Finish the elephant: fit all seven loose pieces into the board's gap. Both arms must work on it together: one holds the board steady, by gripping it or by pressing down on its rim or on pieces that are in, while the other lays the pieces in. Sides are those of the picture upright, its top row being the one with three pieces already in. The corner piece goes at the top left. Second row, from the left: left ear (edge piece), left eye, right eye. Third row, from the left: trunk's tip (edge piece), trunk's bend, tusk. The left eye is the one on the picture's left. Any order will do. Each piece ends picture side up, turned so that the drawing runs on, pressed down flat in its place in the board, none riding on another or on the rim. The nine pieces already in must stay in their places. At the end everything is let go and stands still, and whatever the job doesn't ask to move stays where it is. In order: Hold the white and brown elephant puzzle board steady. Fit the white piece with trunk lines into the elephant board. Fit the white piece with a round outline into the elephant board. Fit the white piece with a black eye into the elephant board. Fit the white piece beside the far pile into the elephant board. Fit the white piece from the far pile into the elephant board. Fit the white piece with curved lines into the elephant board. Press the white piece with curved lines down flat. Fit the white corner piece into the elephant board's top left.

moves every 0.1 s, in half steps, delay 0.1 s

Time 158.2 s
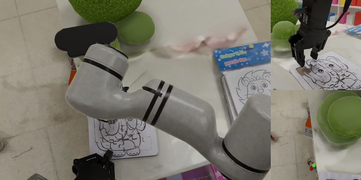C567 R481707329496596528598499518033e531632283 L484709302544544578587500451000e447677184

R482508494501518506490
R494510495
R498504498500500500504
hold
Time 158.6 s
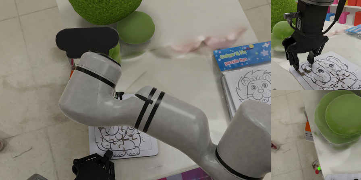C567 R478708329495595529600503508033e529632281 L484709302544544578587500451000e447677184

R502502500500500500490
R504502500
R504502500498502500504
hold
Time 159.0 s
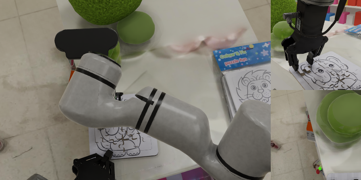C567 R478708328495596529600503508033e529632281 L484709302544544578587500451000e447677184

R496498500500500502490
hold
R504502500500500498504
hold
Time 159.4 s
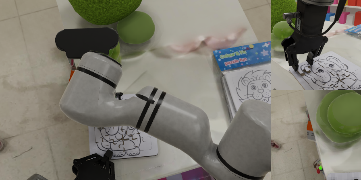C567 R478708328495596529600503508033e529632281 L484709302544544578587500451000e447677184

R496498500500498500490
hold
R498500500500500502504
hold
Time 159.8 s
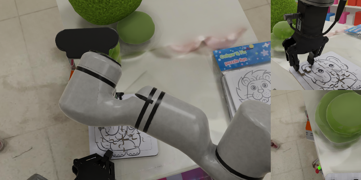C567 R477708328494596529600503509033e529632281 L484709302544544578587500451000e447677184

R506502501500502498490
hold
R496498500500498500504
hold
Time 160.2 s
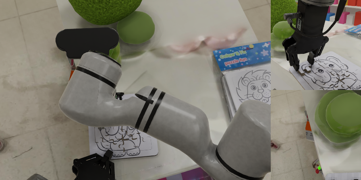C567 R478708328495596529600503508033e529632281 L484709302544544578587500451000e447677184

R500500500500500500490
hold
R502500500500500500504
hold
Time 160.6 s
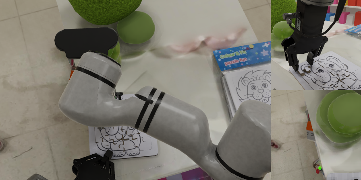C567 R477708328494596529600503509033e529632281 L484709302544544578587500451000e447677184

R502502500500500500490
hold
R502500500500500500504
R500500500
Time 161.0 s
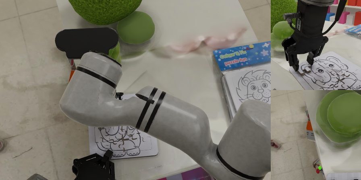C567 R478708328494596529600503509033e529632281 L484709302544544578587500451000e447677184

R500500500500500500490
hold
R498500500500500500504
hold
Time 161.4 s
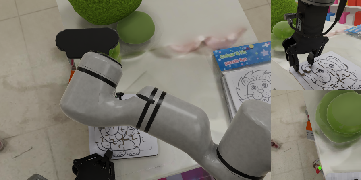C567 R478708328495596529600503508033e529632281 L484709302544544578587500451000e447677184

R498498500500500500490
hold
R498500500500500500504
hold
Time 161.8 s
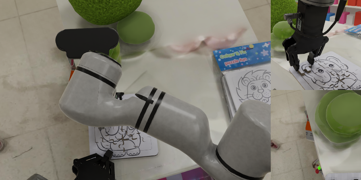C567 R478708329495596529600503508033e529632281 L484709302544544578587500451000e447677184

R500500500500500500490
hold
R500500500500500500504
hold
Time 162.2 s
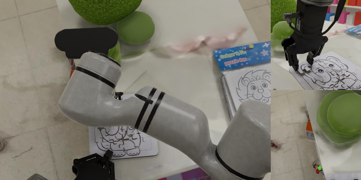C567 R478708329495596529600503508033e529632281 L484709302544544578587500451000e447677184

R502502500500500500490
hold
R502502500500500500504
hold
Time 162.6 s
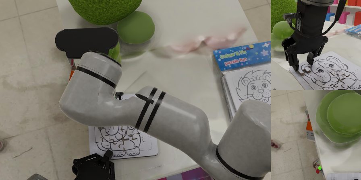C567 R478708328494596529600503509033e529632281 L484709302544544578587500451000e447677184

R500500500500500500490
R502500500
R502502500500500500504
R502504502
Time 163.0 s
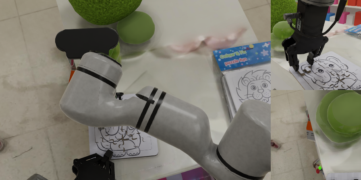C567 R478708328494596529600503509033e529632282 L484709302544544578587500451000e447677184

R502502500500500500490
hold
R500500500500500500504
hold
